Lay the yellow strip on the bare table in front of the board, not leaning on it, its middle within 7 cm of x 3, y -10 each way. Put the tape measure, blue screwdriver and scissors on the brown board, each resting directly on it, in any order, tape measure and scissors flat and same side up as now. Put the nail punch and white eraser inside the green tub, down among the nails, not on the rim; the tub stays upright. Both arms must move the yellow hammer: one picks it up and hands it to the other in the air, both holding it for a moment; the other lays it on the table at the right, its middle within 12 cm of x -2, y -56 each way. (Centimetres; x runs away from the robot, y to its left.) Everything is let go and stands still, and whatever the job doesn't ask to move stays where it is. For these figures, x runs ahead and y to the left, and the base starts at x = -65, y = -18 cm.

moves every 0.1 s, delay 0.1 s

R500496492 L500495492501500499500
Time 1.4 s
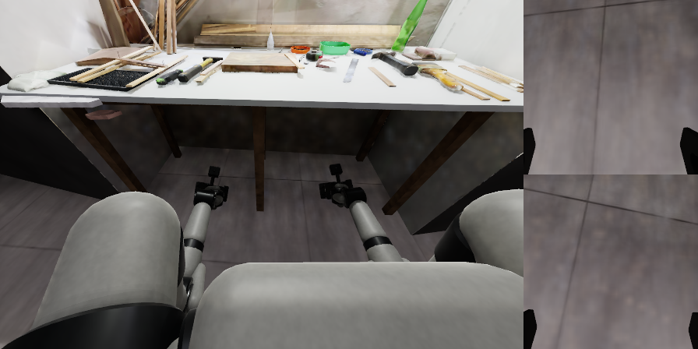C546 R582660383508567574599483504089e575606264 L444661380485568572597523499089e456605263

R501493482501500500500 L500491484
R502489472502500501500 L499489473502500498500
R504493463501501501500 L496490465502499497500
R503494465501501501500 L496492466
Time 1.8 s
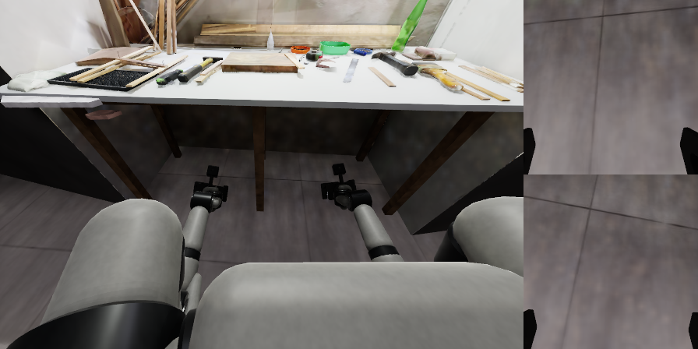C546 R581653374507563577599486503089e576608254 L445653371488565575598520499089e455608253

R502492467501500502500 L499490467501500497500
R502488466501500502500 L499485467502500497500e505506463
R502487464501500501500e496504461 L498485465502500497500e507505461
R499496474e494503474 L500495475
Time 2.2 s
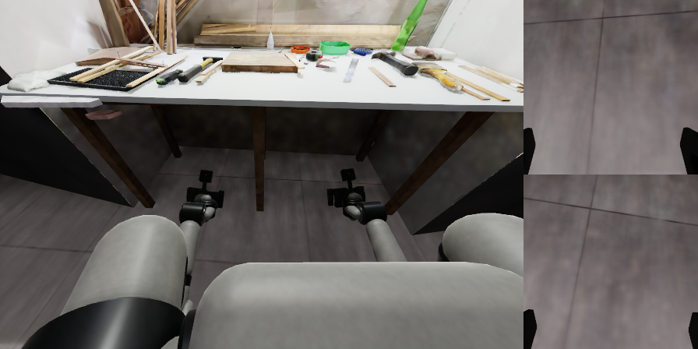C546 R582646362506561579599489502089e576610241 L444647360490562578599516500089e455609240

R499487471501500502500 L501484474502500496500
R500470465503500503500 L500466468504500495500
R499455467505500504500 L499452470505500495500
R497457473503499504500 L503456475503501494500
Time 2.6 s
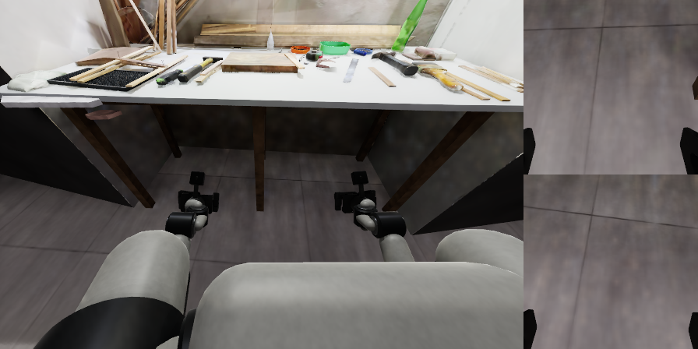C546 R582632350504556582600495499089e583605231 L445632350495558582600508501089e448605230

R498450485504499504500 L502450486505501495500
R504447495504497501500e583432501 L497446493504501499500
R500462496501498498500e532450500 L499465496
R500465499502498500500 L499465497502501500500
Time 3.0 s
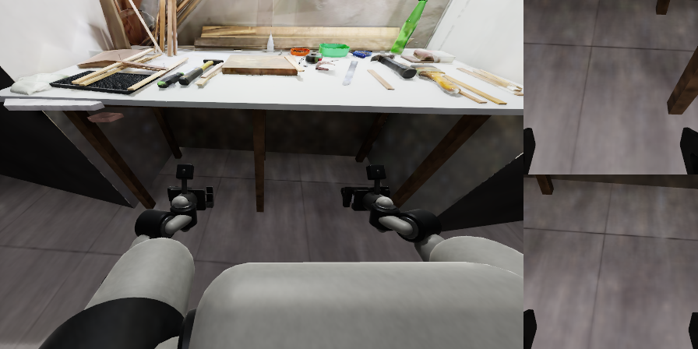C546 R583620354500552586600498501089e598596232 L443618352497552585600505501089e436597229

R495477495500501501500 L502480495e510475492
R501465500502500501500 L500468498502500497500
R497474498501500501500 L502474499
R501473499 L499476499
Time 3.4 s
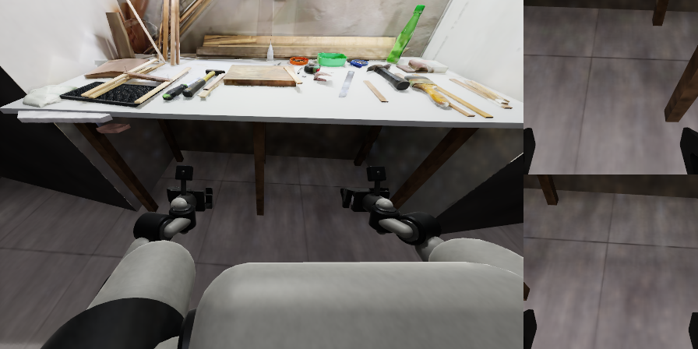C546 R582617350500550586600500500089e598593228 L444617350500551586600502499089e434594227

R498476498501501500500 L501477498502500498500e517482493
R501482498 L501485497e517491494
R500491498 L501493497
L501499498
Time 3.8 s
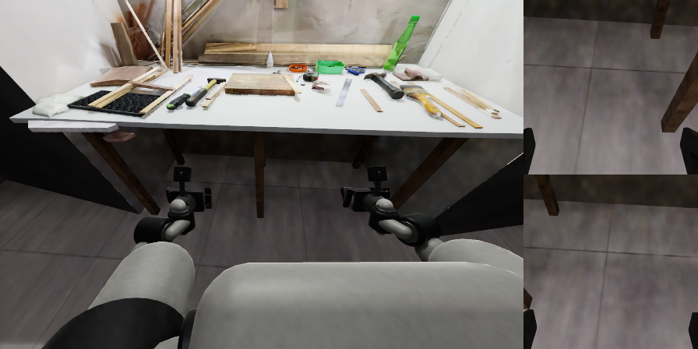C546 R581620350499550587600501500089e598595228 L443619349499548587600500501089e438597224

L502501498
L502501498
L502501498
L502501498
hold
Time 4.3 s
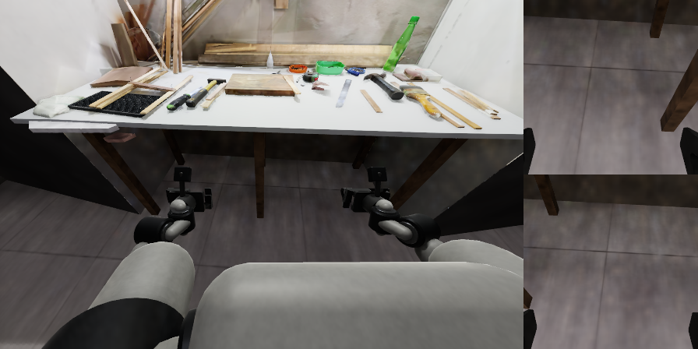C546 R581621350500549587600501500089e598595227 L443621349499549587600500501089e438598224

hold
hold
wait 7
R500492500e500491500 L500492500e500492501
R500485500e500484500 L500485500e500485501
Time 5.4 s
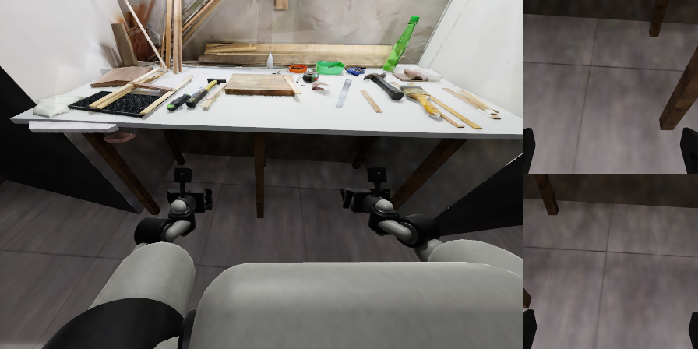C546 R581620349500550587600501500089e598593227 L443620349500549587600500500089e438596224

R501479500e501479501 L499479500e500479501
R501477501e501478501 L498477501e500478501
R500477501e500477501 L498476501e500478501
R501477501e501477501 L498476500e500477501
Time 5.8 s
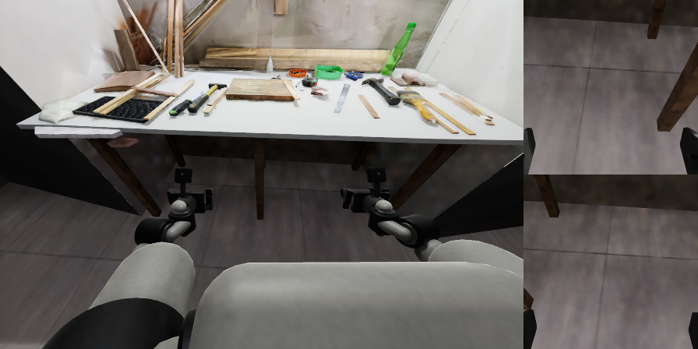C546 R582620347501550587600500499089e597594225 L445620348501550587600499499089e438596224

R501477500e501477500 L498476500e499477501
R501477500e501477500 L498477501e499478501
R501477501e501477501 L497476501e499478501
R501477501e501477501 L497476501e499477501
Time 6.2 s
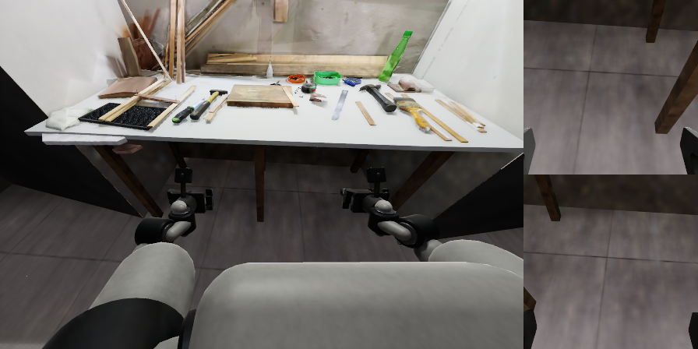C546 R583620349501550587600500499089e599593227 L446619350501550587600499499089e439596226

R501476501e501477501 L497476501e499477501
R501477501e501477500 L497476501e499477501
R501477500e501477500 L497476501e499477501
R501477500e501477500 L497476501e499478501
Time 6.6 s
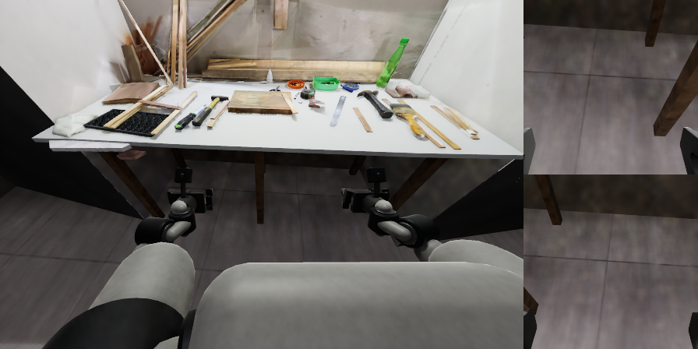C546 R582621348499550587600500500089e600595226 L445621347500550587600499500089e440598222

R501476501e501477501 L498476501e500478501
R501477501e501477501 L499477500e500478501
R501477501e501477501 L498477500e499478501
R501477500e501477500 L498477501e499478501
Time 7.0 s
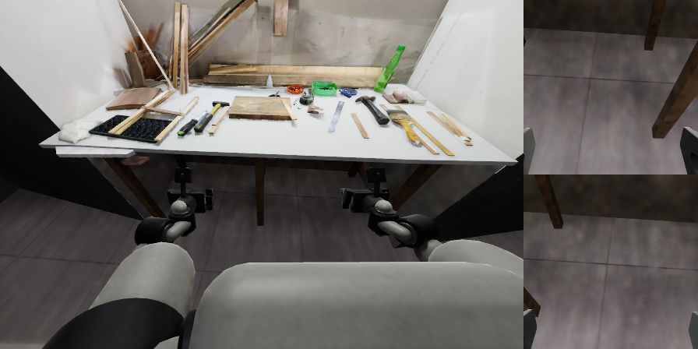C545 R582622349501550587600500499089e598596227 L445622350501550587600499499089e438599226

R501477500e501477500 L498477501e500478501
R501476501e501477501 L498476500e500478501
R501477501e501477501 L498477500e500478501
R501477501e501477501 L498477500e499478501
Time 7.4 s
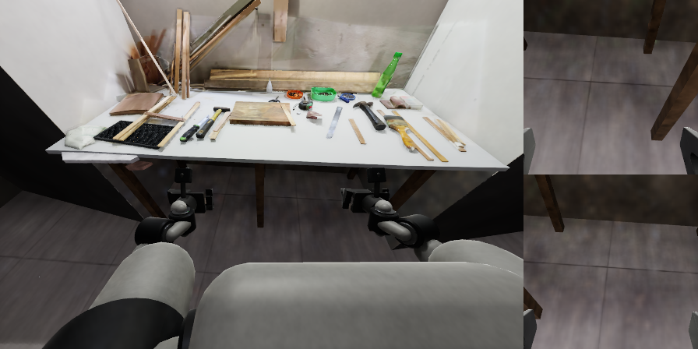C546 R581621348500550587600500500089e598594226 L444620347501550587600499500089e439597223

R501477500e501477500 L498477501e499477501
R501477500e501477500 L498477501e500478501
R501476501e501477501 L498476500e500478501
R501477501e501477501 L498476500e500477501
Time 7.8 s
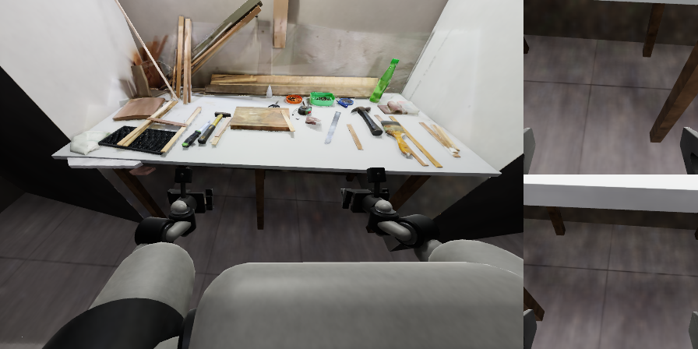C546 R581623346502550587600500498089e595596223 L444622348502550587600499498089e435599224

R501477501e501477501 L498477501e499477501
R501477501e501477501 L498477501e500477501
R501477501e501477500 L498476500e500478501
R501477500e501477500 L498476500e500478501
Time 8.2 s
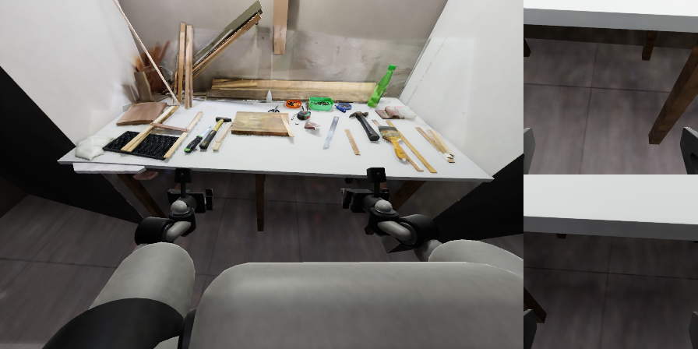C546 R581620345500550587600501500089e598594223 L444620345501550587600499499089e438597221

R502477500e501477500 L499477501e499478501
R502477501e501477501 L498477501e499478501
R501477501e501477501 L498477500e500478501
R501477501e501477501 L498477500e500478501
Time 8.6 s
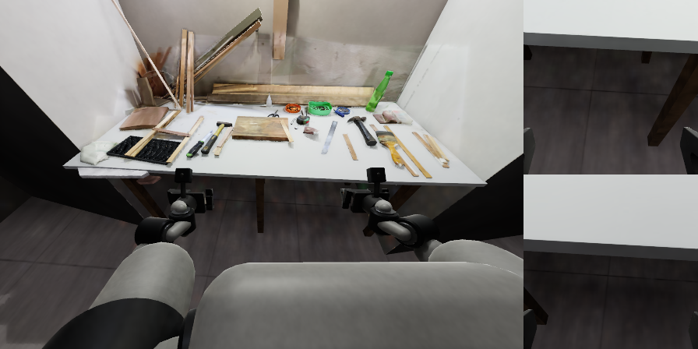C546 R582618349500550587600501499089e598592226 L445618349501550587600499499089e438595225

R501477501e501477501 L498477501e500477501
R502477501e501477500 L498477501e499477501
R502477500e501477500 L498476500e499477501
R502477500e500477500 L499477500e500478501
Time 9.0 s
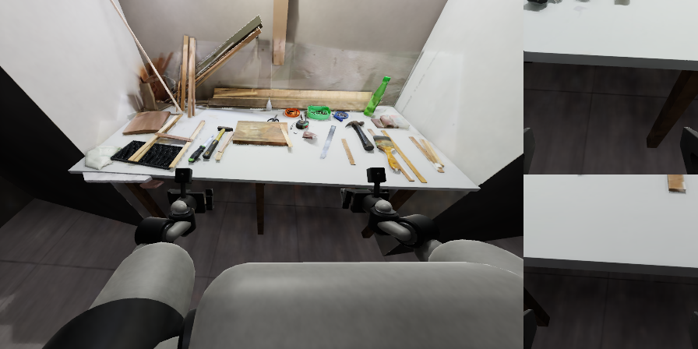C546 R582618348500550587600501500089e599592226 L445618348500550587600499500089e439595223

R501477501e501477501 L498477501e500478501
R501477501e501477501 L498476501e500477501
R501477501e501477501 L498476500e499477501
R502477500e501477500 L498477500e500477501
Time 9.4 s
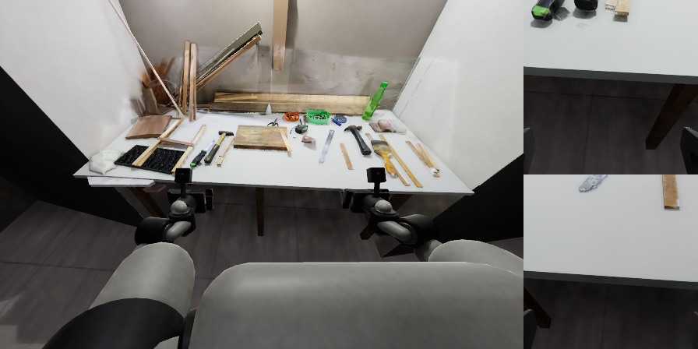C546 R581619348499550587600501501089e599593226 L444619347500550587600499500089e439596222

R501477500e501477500 L498477501e500478501
R501477501e501477501 L498477501e500478501
R501477501e501477501 L498476500e499477501
R502477501e501477501 L498476500e500478501
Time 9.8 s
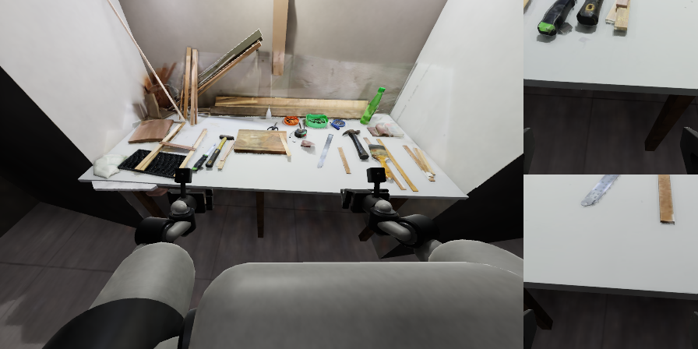C546 R580618343500550587600501499089e596592221 L443618343501550587600499499089e436595219

R502477501e501477500 L498477501e500478501
R501477500e500477500 L498477501e500478501
R501477500e500477500 L498477500e499477501
R501477501e501477501 L498476500e499477501
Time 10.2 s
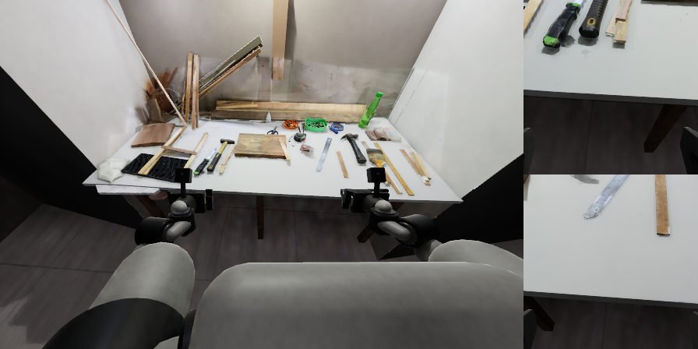C545 R576617352500550587600501500089e593591230 L439617351501550587600499500089e433593227

R501477501e501477501 L499477501e500478501
R502477501e501477501 L498477501e500478501
R502477500e501477500 L498476500e500478501
R501477501e501477500 L498477500e500478501
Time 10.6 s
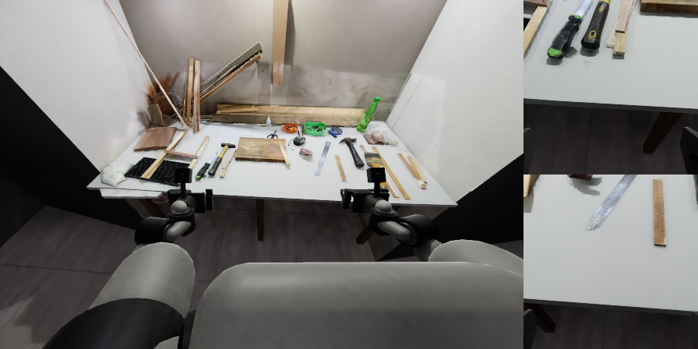C546 R580620350500550587600501499089e596594227 L443620350501550587600499499089e436597226

R501478501e501479501 L498478500e499479501
R502485501e501485501 L499485501e499486501
R501492500e501492500 L498492501e500493501
R501496500e500496500 L498496500e500497501
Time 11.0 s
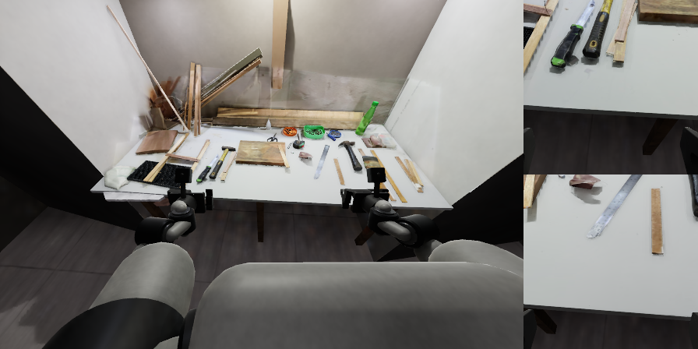C546 R581619346500550587600501500089e597593224 L444619346501550587600499500089e438596221

R501497501e501498501 L498498500e500498501
R501497501e501498501 L498498500e499498501
R501497501 L498497501
R501498500 L498497501
R501498500 L499498500
hold
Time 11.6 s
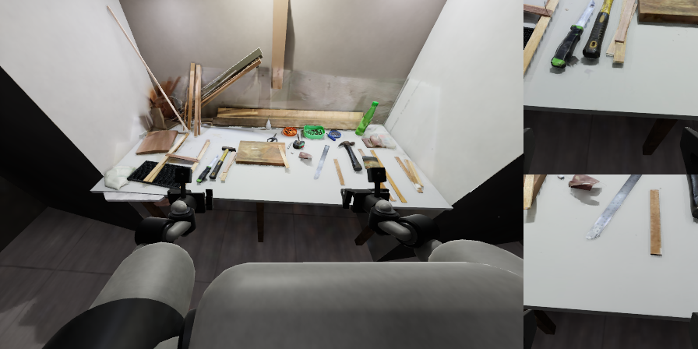C546 R581619346500549587600500500089e597593224 L444619346501550587600499500089e438596221

L499498500
L499498500
L500498500
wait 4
B505499500
B510498501
B514498500
B518497500
B519496500
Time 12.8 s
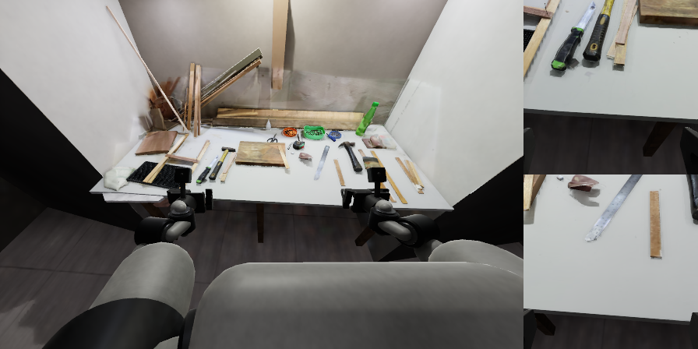C546 R583621351499550587600500501089e601595229 L445621348499549587600499501089e441598224

B519496500
B519496500
B519496500
B519496500
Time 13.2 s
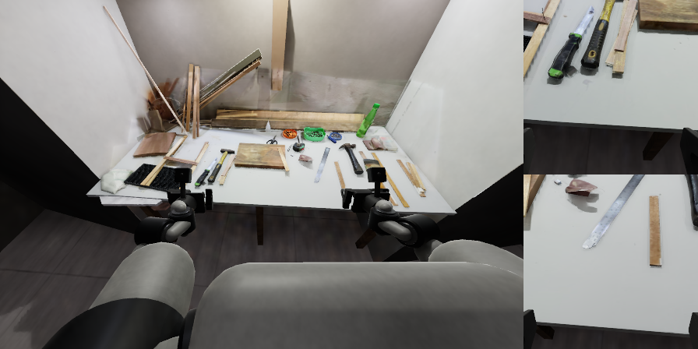C546 R584620352500550587600500500089e601594229 L446620351500549587600499500089e441597226

B519496500
B519496500
B519496500
B519495500
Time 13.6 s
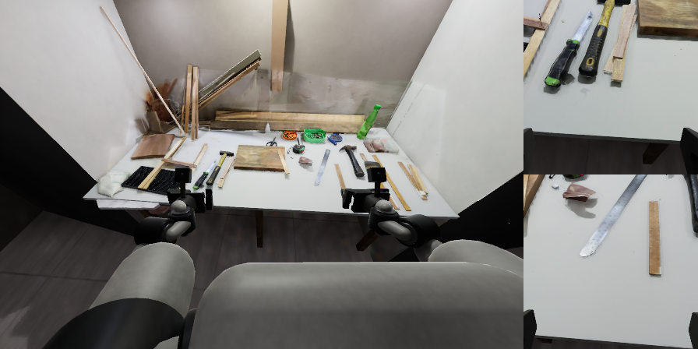C546 R582620349501550587600500499089e598594227 L444620349501549587600499499089e438597225

B519495500
B519495500
B519496500
B519496500
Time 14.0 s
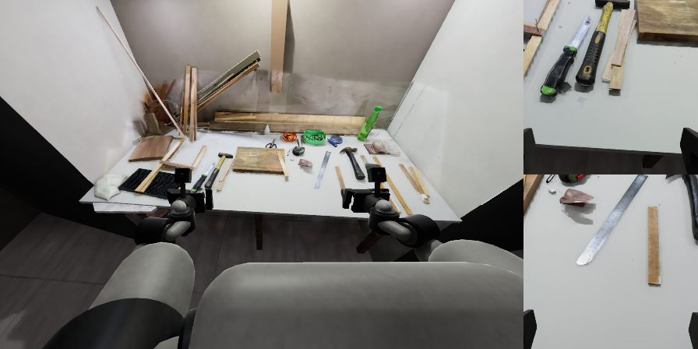C546 R581621350501550587600500498089e596595227 L444621351501549587600499499089e436598226

B519496500
B519496500
B519496500
B519496500
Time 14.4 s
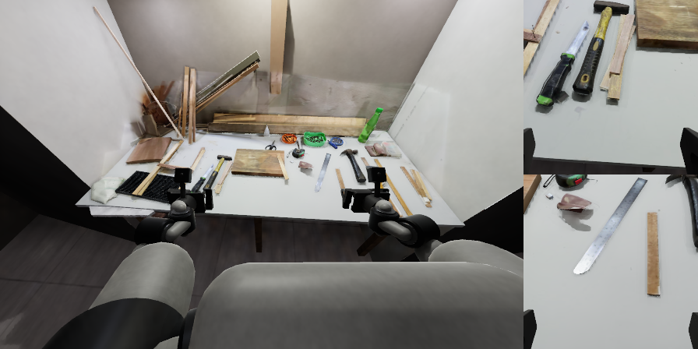C546 R582618351500550587600500500089e599593228 L445618350500549587600499500089e439595225

B518496500
B518496500
B518496500
B519496500
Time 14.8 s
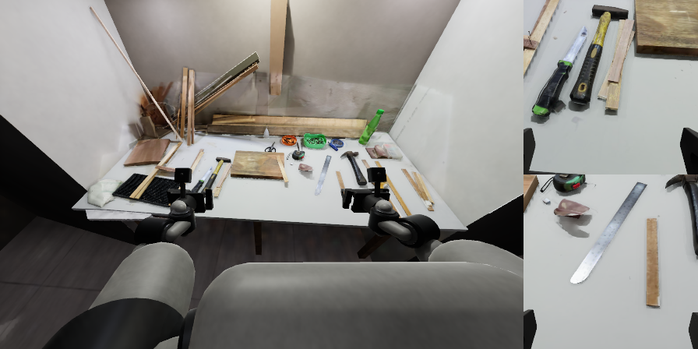C546 R581620350501550587600500499089e596594228 L443619351501549587600499499089e436596227

B519496500
B519496500
B519496500
B519496500
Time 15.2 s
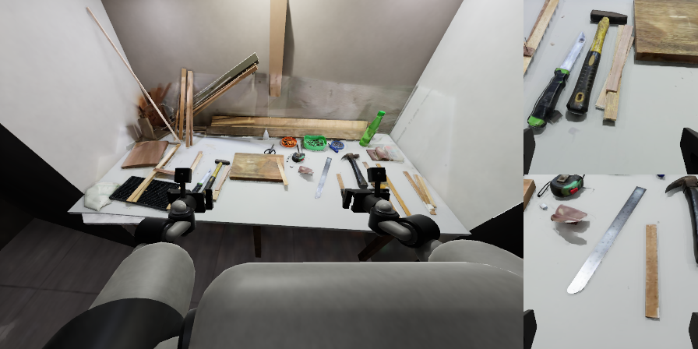C546 R579620348501550587600500499089e595594226 L442620349501549587600499499089e435597225

B519495500
B519495500
B519495500
B519496500
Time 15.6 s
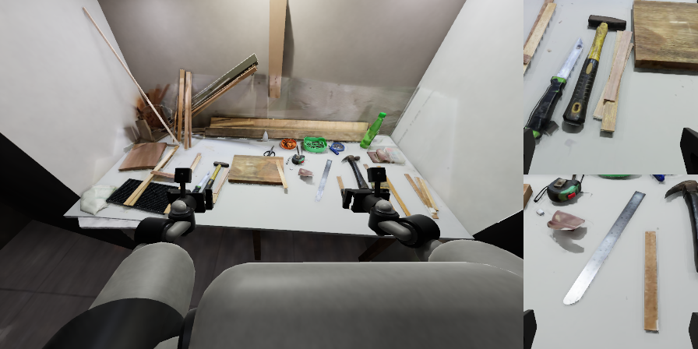C546 R584624347501550587600500499089e600598224 L446624347501549587600499500089e440600222

B519496500
B519496501
B519496500
B519496500
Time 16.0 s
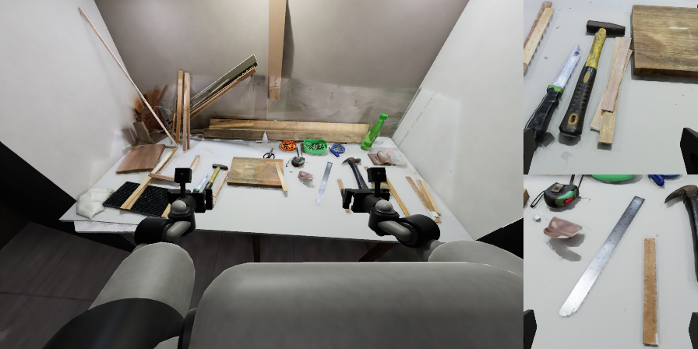C546 R583624350501550587600500499089e599598227 L445624350501549587600499499089e439601226

B519496500
B519496500
B519496500
B519496500
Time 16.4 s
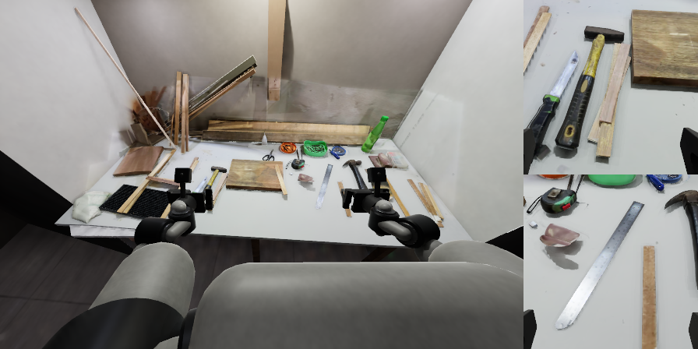C546 R577623349501550587600500499089e592597227 L439623350501549587600499499089e432599225

B519496500
B519496500
B519496500
B519496500
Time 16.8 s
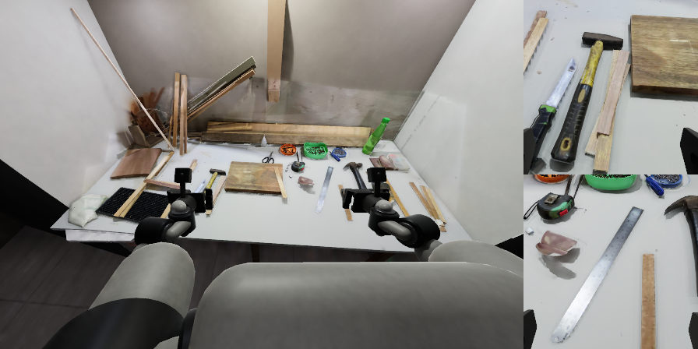C546 R582622351500550587600500500089e599596229 L445621351500549587600499500089e439598226

B519495500
B519495500
B519495500
B519496500
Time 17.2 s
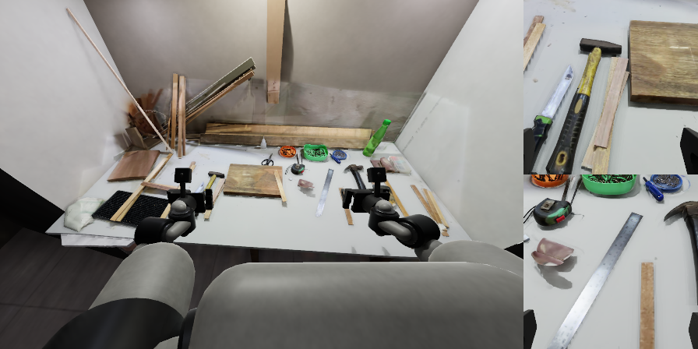C546 R584621351500550587600500500089e601595229 L447621350500549587600499500089e441597226

B519496500
B518496500
B518496500
B518496500
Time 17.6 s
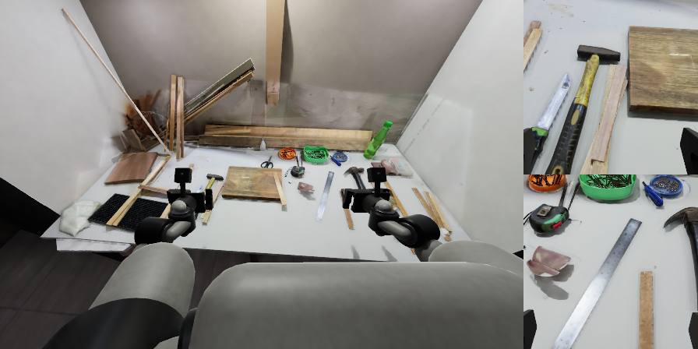C546 R578622350500550587600500500089e595596228 L441622350500549587600499500089e435599225

B519496500
B519496500
B519496500
B519496500
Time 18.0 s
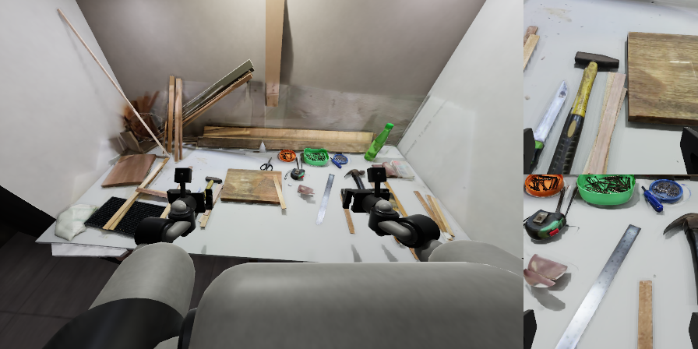C546 R581622350501550587600500499089e597596227 L443622350501549587600499499089e437599226

B519496500
B519496500
B519496500
B519496500
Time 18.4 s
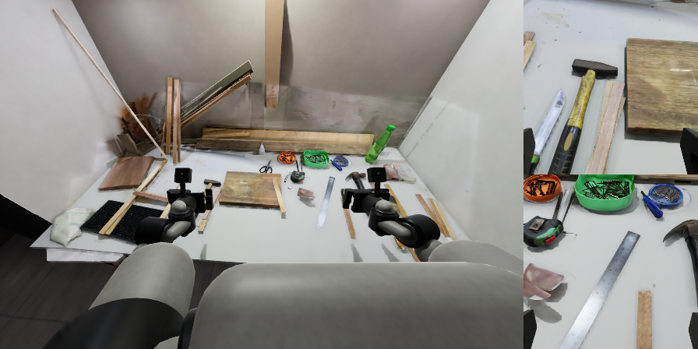C546 R581623350500550587600500500089e598597228 L443623349500549587600499500089e438600224

B519495500
B519495500
B519495500
B519496500
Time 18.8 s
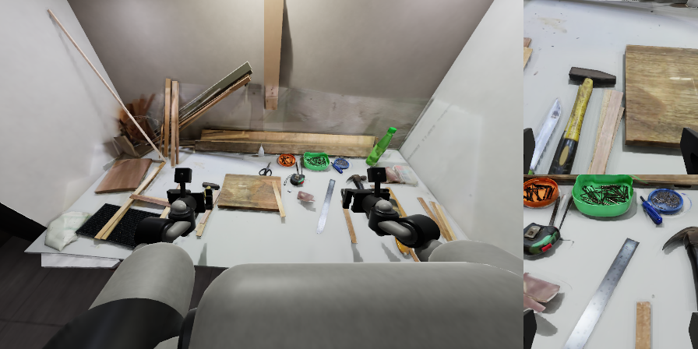C546 R584622352500550587600500500089e601596229 L446622351500549587600499500089e441599226

B519496500
B519496500
B519496500
B519496500
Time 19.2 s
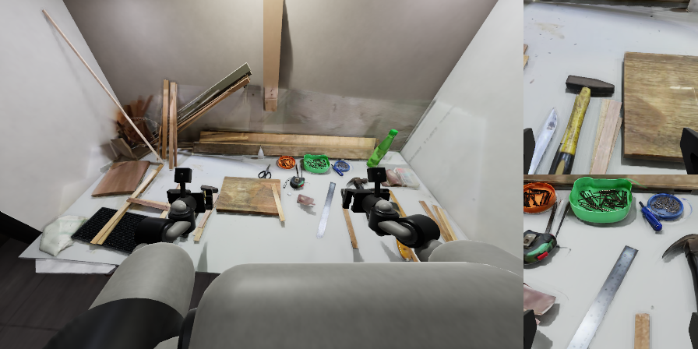C545 R583622350502550587600500498089e597596227 L445622352502549587600499498089e437599227

B519496500
B519496500
B519496500
B519496500
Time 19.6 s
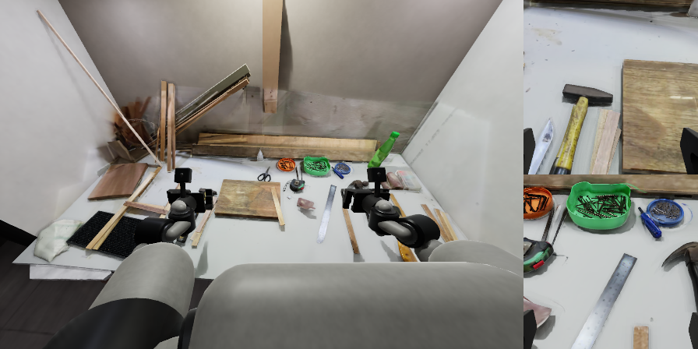C546 R584624354501550587600500499089e600598231 L447624354501549587600499500089e440601229

B514497500
B509497500
hold
hold
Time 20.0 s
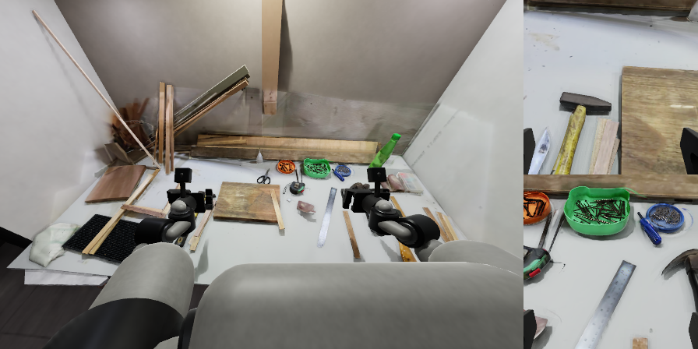C546 R581624348500550587600500500089e598598226 L443624347500549587600499500089e438600222

hold
hold
R492502501498499500460
R483505502497498500460
R469508505495497500469
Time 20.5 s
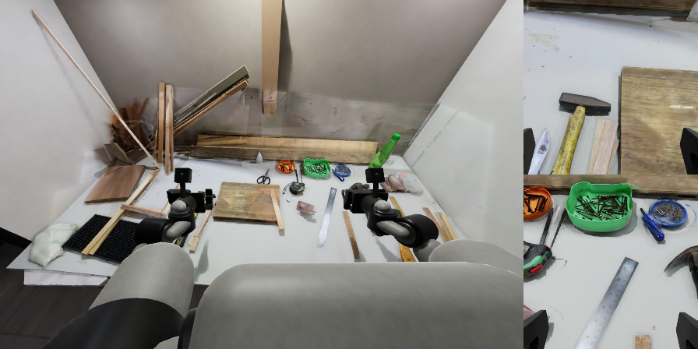C546 R577626347498552585600501502054e595600227 L443624347500549587600499500089e438600222

R462510507494496499490
R454511509494495499500
R453512511493496499500e464519524
R451516510492496499500e461517525
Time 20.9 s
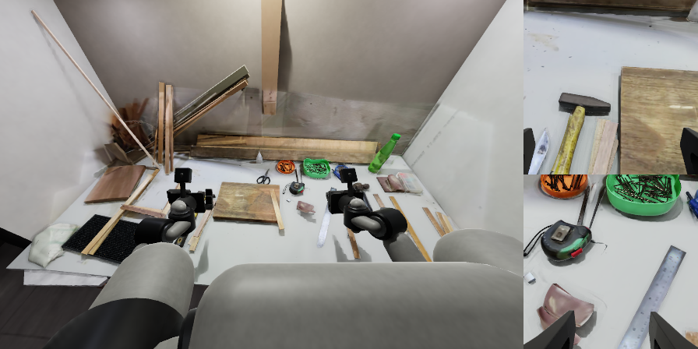C546 R559632349494561579600499509043e585606234 L443624347500549587600499500089e438600222

R450515511492495500500
R450515510492495500500
R451515511492495499500e463507526
R449515510492495499500
